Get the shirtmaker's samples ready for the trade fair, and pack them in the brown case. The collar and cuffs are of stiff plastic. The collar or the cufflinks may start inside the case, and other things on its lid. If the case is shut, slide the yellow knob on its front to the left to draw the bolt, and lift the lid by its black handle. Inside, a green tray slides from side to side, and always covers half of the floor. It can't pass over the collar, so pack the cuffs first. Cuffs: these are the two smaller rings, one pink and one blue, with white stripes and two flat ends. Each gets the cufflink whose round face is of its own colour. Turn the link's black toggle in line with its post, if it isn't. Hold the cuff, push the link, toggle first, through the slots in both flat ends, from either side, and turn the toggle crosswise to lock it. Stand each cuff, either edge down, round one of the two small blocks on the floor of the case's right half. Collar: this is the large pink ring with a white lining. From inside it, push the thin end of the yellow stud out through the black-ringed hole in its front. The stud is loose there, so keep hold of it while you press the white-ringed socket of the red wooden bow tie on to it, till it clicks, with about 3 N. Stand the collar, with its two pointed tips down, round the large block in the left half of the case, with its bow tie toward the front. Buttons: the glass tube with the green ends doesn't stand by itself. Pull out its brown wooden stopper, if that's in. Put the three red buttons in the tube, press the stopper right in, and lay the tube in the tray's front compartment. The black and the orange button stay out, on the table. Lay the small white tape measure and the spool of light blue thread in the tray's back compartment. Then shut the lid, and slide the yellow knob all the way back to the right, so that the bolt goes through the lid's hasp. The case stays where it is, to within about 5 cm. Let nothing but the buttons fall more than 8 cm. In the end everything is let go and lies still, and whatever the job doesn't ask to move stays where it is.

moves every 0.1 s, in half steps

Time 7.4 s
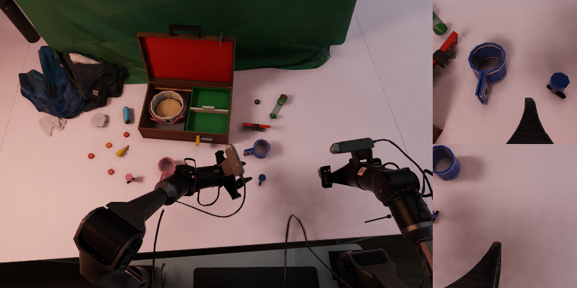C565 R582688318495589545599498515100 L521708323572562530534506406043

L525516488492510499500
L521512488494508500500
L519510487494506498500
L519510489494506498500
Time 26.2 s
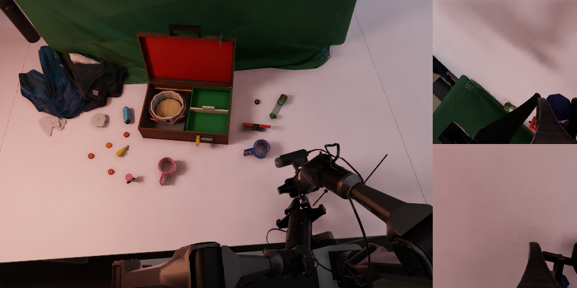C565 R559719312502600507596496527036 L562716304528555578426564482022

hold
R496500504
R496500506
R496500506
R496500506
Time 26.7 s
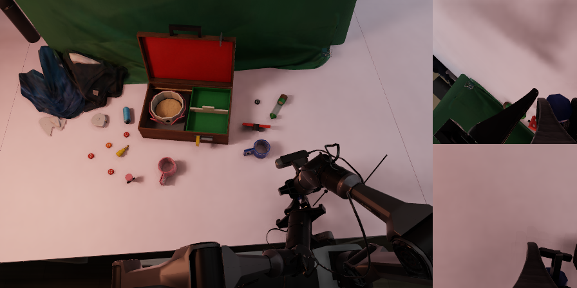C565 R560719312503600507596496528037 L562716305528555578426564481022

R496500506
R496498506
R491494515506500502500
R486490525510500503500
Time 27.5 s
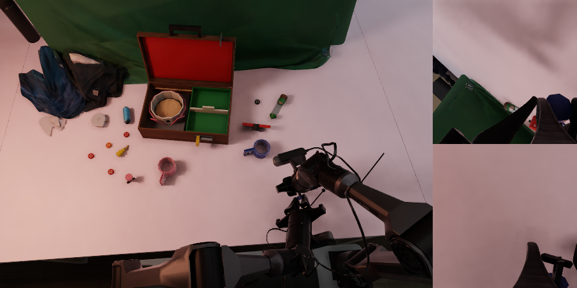C565 R558718314503599510596494527037 L562716304528555578425564482022

R484496505
R488498499
R490498493
R495500488
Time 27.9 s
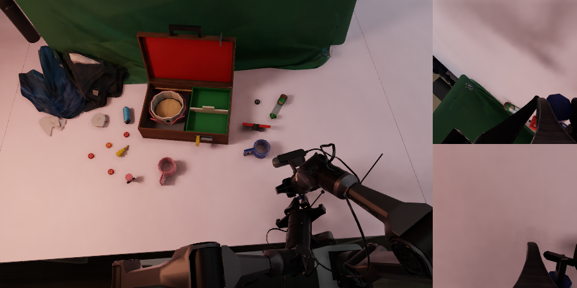C565 R558718312504600509596494527037 L562716304528555578425564482022

R493498487506500504500
R493496491506500504500
R490496499506500504500
R488494503506500504500
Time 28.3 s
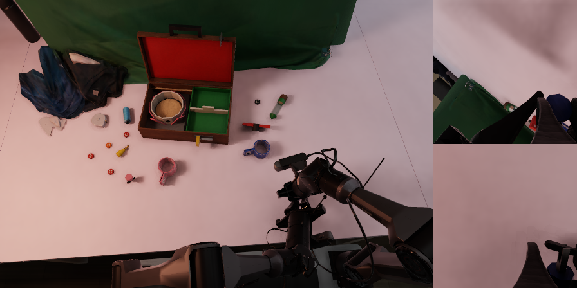C565 R559719310504600509596494527037 L562716304528555578425564482022

R489494507506500504500
R491494507506498504500
R497494510506498504500
R501494512506498504500
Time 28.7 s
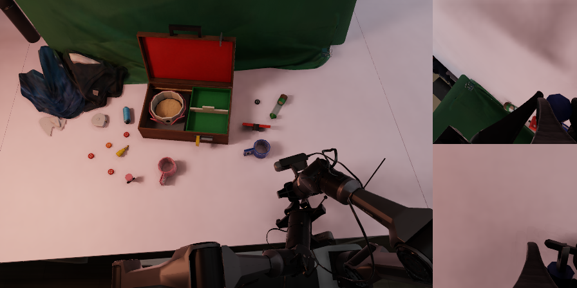C565 R559719310504599509596494527037 L562716304528555578425564482022

R505494512506498504500
R505494512506498504500
R499494512504500504500
R495496510504500504500
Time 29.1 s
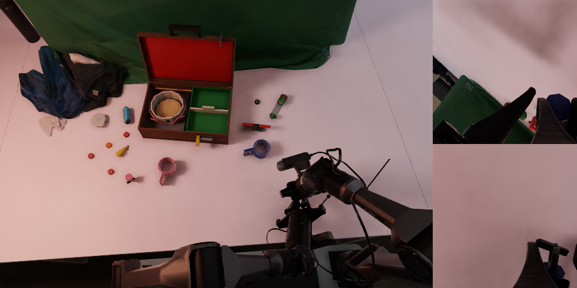C565 R561718311504599510596494527037 L562716304529556578425564482022

R493496510504500504500
R491494509504500504500
R491496509504500504500
R491496509506500504500
R491496509506500504500
R491494509504502504500
R491494509504502504500
R491494509504500504500
R491494509504500504500
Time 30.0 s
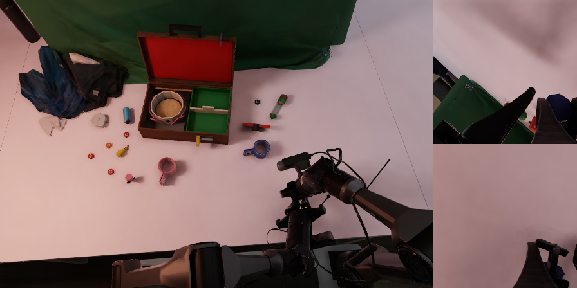C565 R561718311504599510596494528037 L562716304529556578425564482022

R491496509504500504500
R491494509504502504500
R491494509504502504500
R491494509504502504500
R491494509504502504500
R491494509504502504500
R491494509504502504500
R491494509504502504500
R491496507
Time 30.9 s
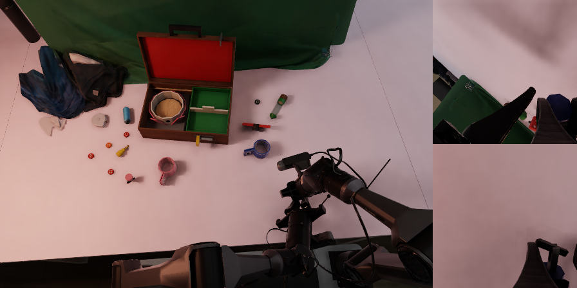C565 R561718311503599510596494527037 L562716304528556578425564482022

R493496508
R493496508
R493496508
R493496508
R493496508
R496496504502500502494
R498498502502500500494
R500500500500500500488
R502500500500500500488
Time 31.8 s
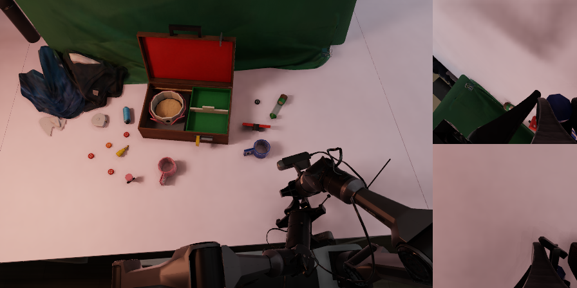C565 R561718311502599510596495527024 L562716305528555578425564482022

R502500500500498498488
R502500500500500498488
R502500500500500498490
R502500500500498498492
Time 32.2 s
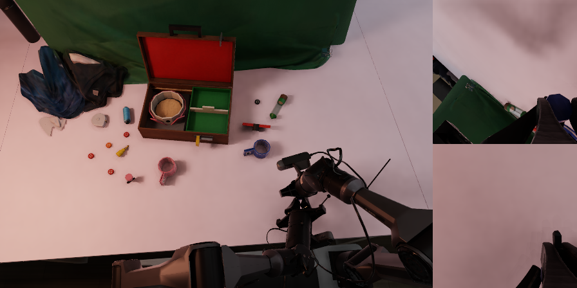C565 R560718311502600510596495527007 L562716304529555578425564482022

R502500500500498498494
R504500500500498498495
R504500500500498498495
R504500500500498498495
R504500500500500498504
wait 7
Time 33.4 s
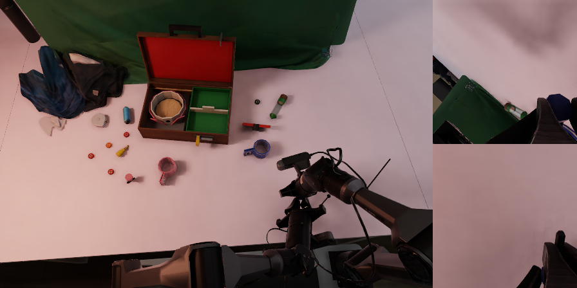C565 R560718311502600510596495527006 L562716304529555578425564482022

R502500500500498498540
R502500500500498498540
R500500500500500500540
R498500498498502502535 L506500498
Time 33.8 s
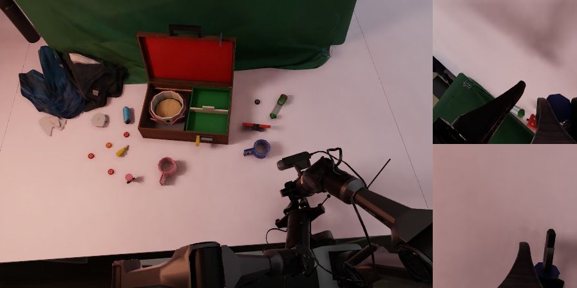C565 R561718311504599511596494528058 L561716305527556579425564481022

R496500498498502502522 L508500499
R494500498498500502508 L506500498
R494500498 L506500496
R494500498 L506500496
R494500498 L506500498
R494500498 L506500498
R494500498 L506500498
R492490505 L506500498
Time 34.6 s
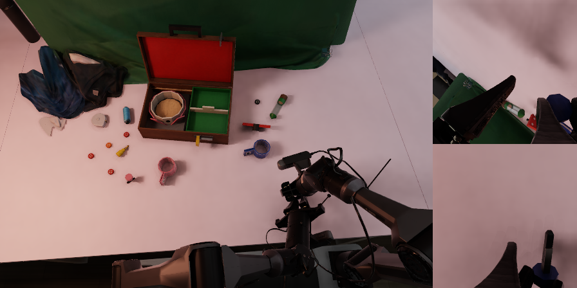C565 R561718312503599511596494528073 L561716305527556579425564481022

R489482513 L506500498
R486472527500494502500 L506500498
R483468535500488502500 L506500498
R479480537500472502500 L506500498
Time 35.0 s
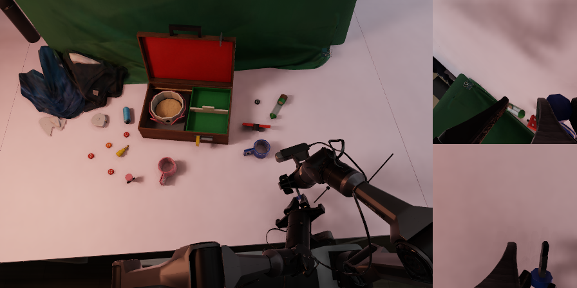C565 R559713317501599512595495531073 L562716305528556578425564481022

R478492532498462504500 L504500498
R476500530498454504500
R474502532500450506500
R473502534502450506500
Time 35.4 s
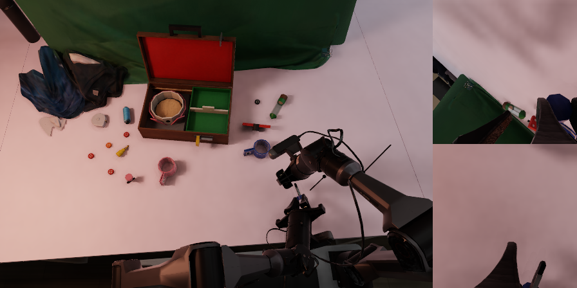C565 R555712322496599511584497554073 L562716305528556578425564481022

R473502534502450506500
R471500538501450508500
R469500540501450508500
R469500538503450508500
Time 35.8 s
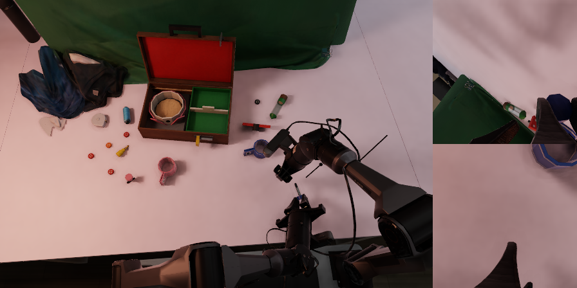C565 R551712329489599510566499575073 L562716305528556578425564481022

R471502534502450506500
R473502534502450506500
R473502534502450506500
R474502532500450506500
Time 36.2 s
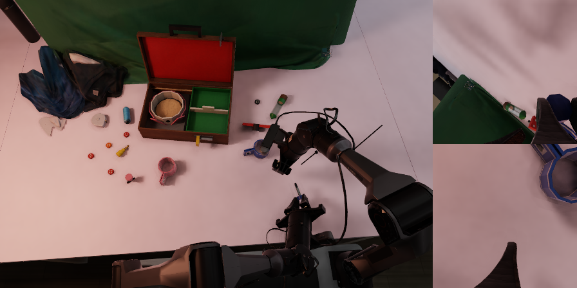C565 R547712335483598508543500590073 L562716305528556578425564481022

R472500532499450508500
R472500532499448508500
R472502530499448508500
R474502530502450506500
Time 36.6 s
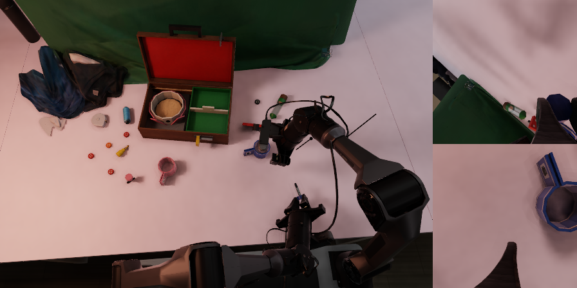C565 R543712342478597504516500599073 L562716305528556578425564481022

R476502528500454506500
R481502519500466504500
R483502513500472504500
R485502511498474504500
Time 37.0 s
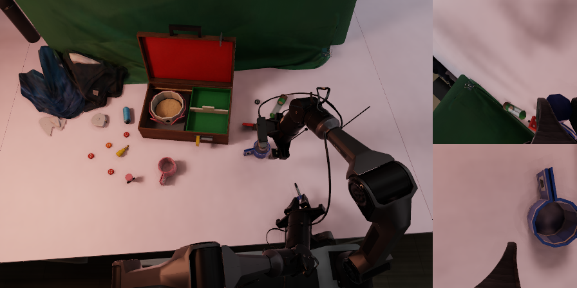C565 R540712346476597500496499600073 L562716305528556578425564481022

R485502513498476504500
R487502511498478504500
R489502507498484504500
R490502505498484504500
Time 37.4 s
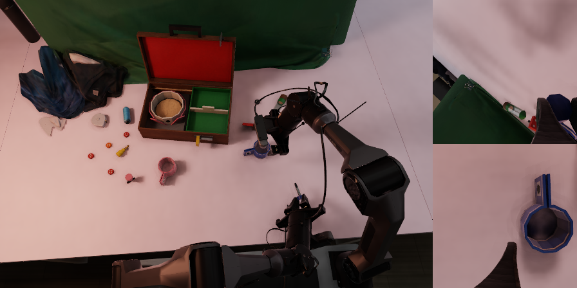C565 R538711348474597497485499599073 L562716305528556578425564481022

R487500507498482504500
R489502507500484504500
R492502501498490504500
R494502498
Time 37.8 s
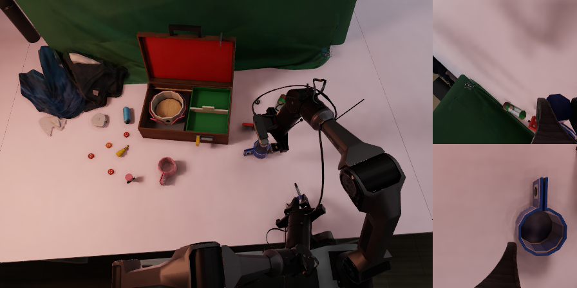C565 R537711350473596496477498597073 L562716305528556578425564481022

R496502496
R496502496
R496502498
R496502498
R496502496
R496502496
R496502496
R496502496
R496502496
R496502496
R496502498
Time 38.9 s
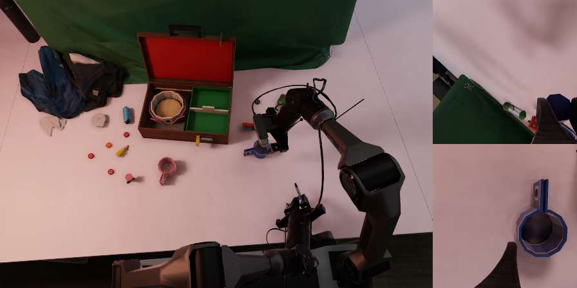C565 R537711349473596495477499597073 L562716305528556578425564481022

R498502498
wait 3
R496516498
R494530498
R492540497
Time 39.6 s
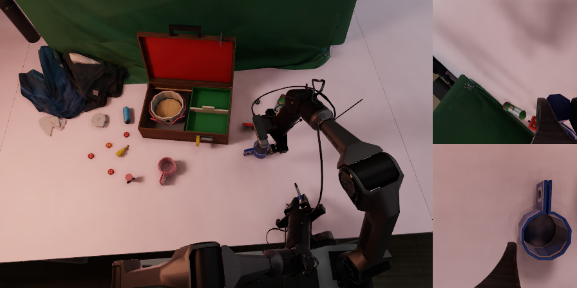C565 R537713349473596493477500597073 L562716305528556578425564481022

R490542497500500498500
R490538497
R490532495
R490526495
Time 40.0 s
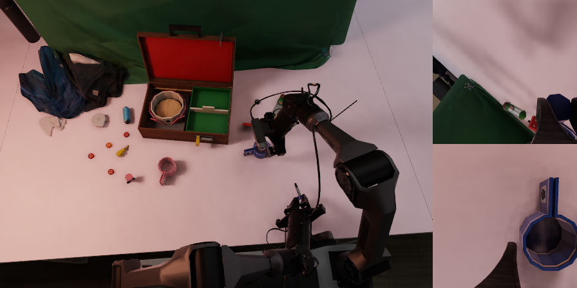C565 R536718349473596493478501597073 L562716305528556578425564481022

R490524495
R490524495
R490524495
R490522495
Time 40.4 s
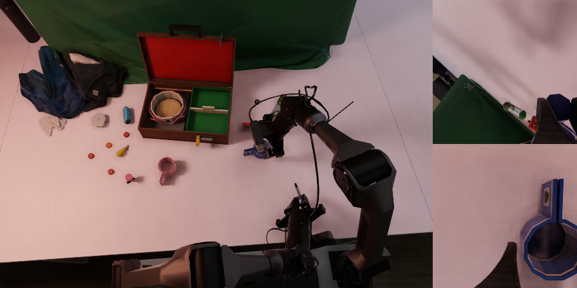C565 R536721349473596493478501597073 L562716305528556578425564481022

R492516495
R494510496
R494508496
R494508496
R494508496
R494508496
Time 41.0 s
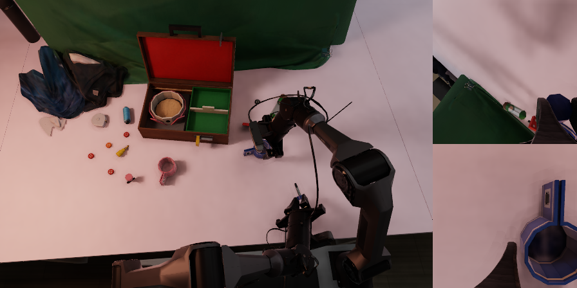C565 R535722349473596493478500597073 L562716305528556578425564481022

R494508496
R496506496
R498504498
hold
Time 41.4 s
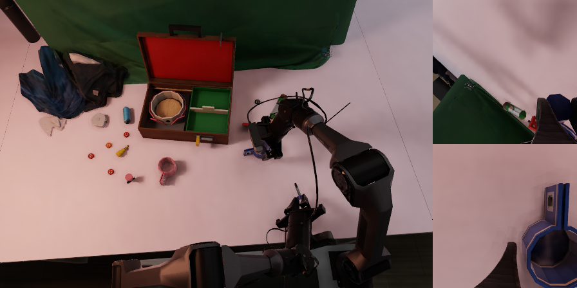C565 R535723348473596494477500597073 L562716305528556578425564481022

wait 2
R500500500500500500494 L492504503498504502500
R500500500500500500494 L481510507494508506500
R500500500500500500488 L463520513487516513500
R500500500500500500488 L448522522483520517500
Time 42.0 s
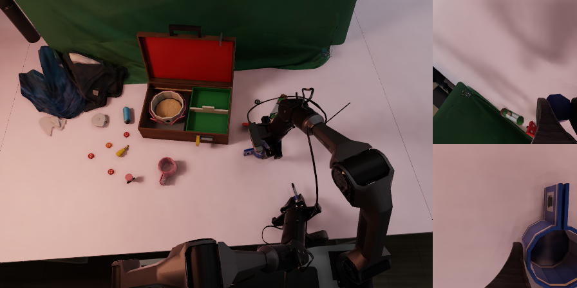C565 R535723348473596494477500597060 L559719306530560574422560483022

R500488498500500500488 L452520531485518515500
R502476498500500500488 L461520533487514511500
R519466489500500500488 L478516528492506505500
R538456479500502500494 L486510521
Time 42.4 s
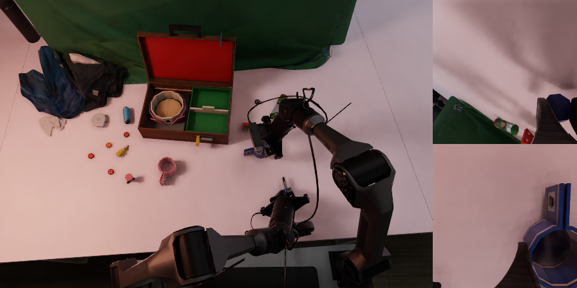C565 R535721347473596494477500597054 L553722312531567568417554484022

R559464466500504500494 L493504512
R577478460498504500494 L496502502
R577490462500504500504 L496502498
R573492467502504500500 L496502498
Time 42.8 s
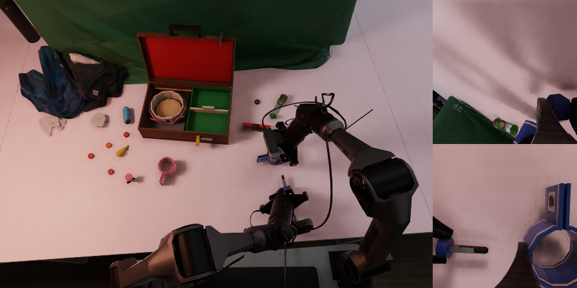C565 R546719340474596491479503598054 L553722313531567568417554484022

R562494472504504500500 L496502498
R556492478504504500500 L496502498
R547492483504504500500 L496502498
R531492490 L496502498
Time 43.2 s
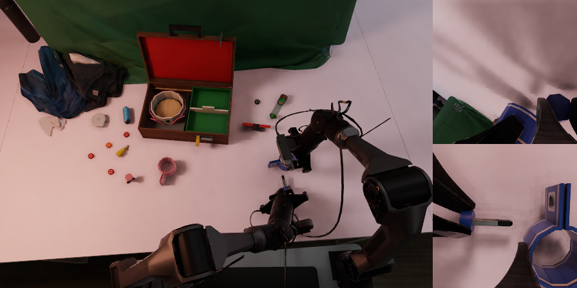C565 R555719335474596492480503598054 L553722313531567568417554484022

R522498496 L496502498
R518502497
R518504497
R518504497
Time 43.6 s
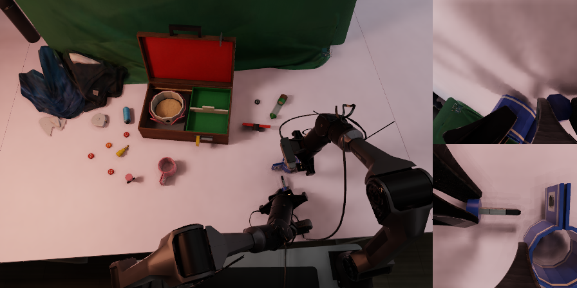C565 R557721334474596493481502598054 L552723313530567567417553484022

R516502499
R512504501
R508506503
R506506504
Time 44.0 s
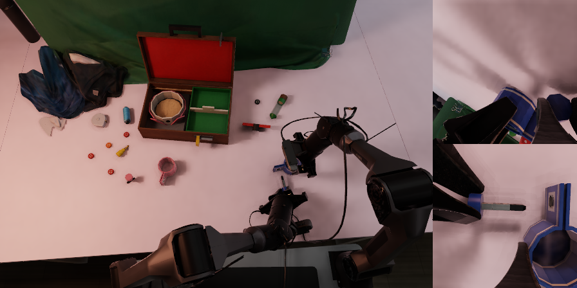C565 R558723333474596493481501598054 L552723313531567567417553484022

R506502504
R506500504
R506500502
R506500502
R504500500
R504500500
R504500500
R504500500
R504500500
R504500500
hold
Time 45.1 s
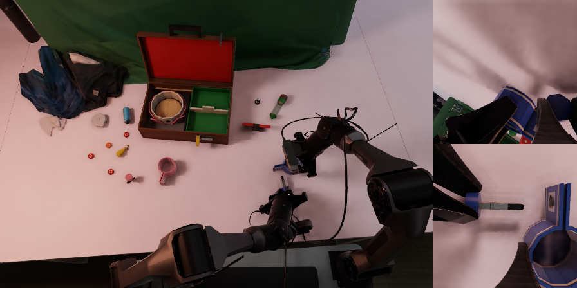C565 R559723334473596494481501598054 L552723313531567567417554484022

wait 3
L498498506504498500500
R500500500 L495498512508494501500
L493498516508492501500
L491500519508492501500
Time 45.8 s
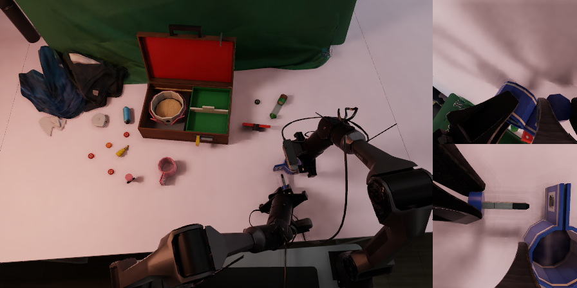C565 R559723334473596494481501598054 L552722314530565569417554485022

L493504514506494502500
L495506510504496502500
L495506508
L498504506
L498504506
L498504506
L498504506
L498504506
L498504506
L498504506
L498504506
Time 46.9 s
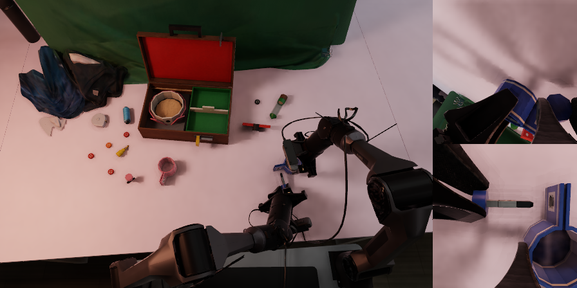C565 R559723334473596494481501598054 L552722315529565571417554485022

L500504504
hold
hold
L502496502
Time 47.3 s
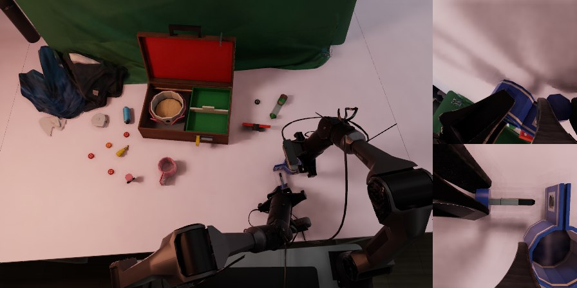C565 R559723334473596494481501598054 L551723315528564571417553485022

L502496502
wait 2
L500498506500498498490
L499498512
L497498514
L497500516
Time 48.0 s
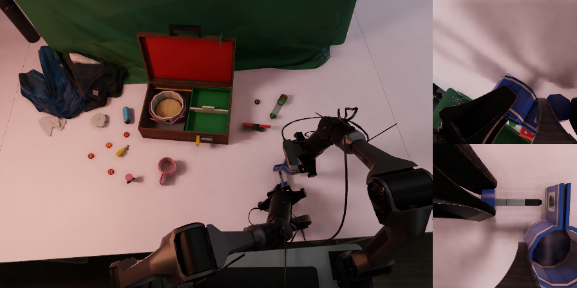C565 R559723334473596494481501598054 L551722317528564572417554484022

L497502516
L499502514
L501502512
L503502512
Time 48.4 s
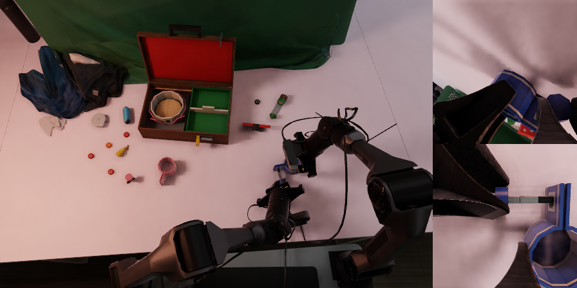C565 R559723334473596494481501598054 L550722319527564572417554483022

L501502512
L501502516
L499502518
L499502516
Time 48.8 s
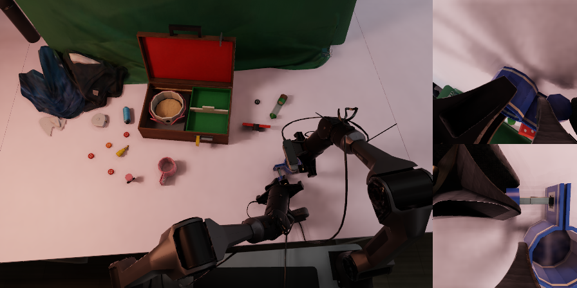C565 R559723334473596494481500598054 L550722322527564572418554483022

L499502514
L499502516
L499502514
L499500518
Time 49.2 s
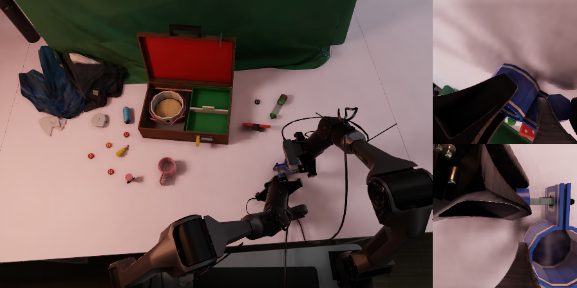C565 R559723334473596495481500598054 L549722324528564572418554483022

L499500518
L499500516
L499500516
L499500518
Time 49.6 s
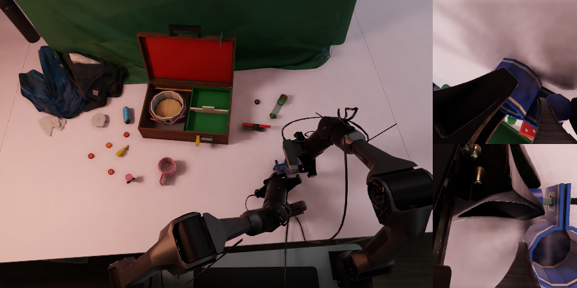C565 R559723334473596495481500598054 L549722326527564572418554483022

L499500516
L499500518
L499500518
L499500516
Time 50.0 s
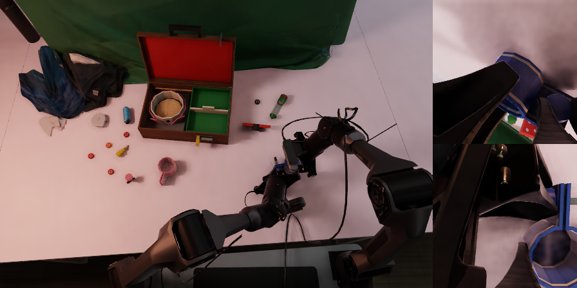C565 R559723334473596495482500598054 L548722329528564572418554483022

L499500514
L497500516
L497500514
L497500514
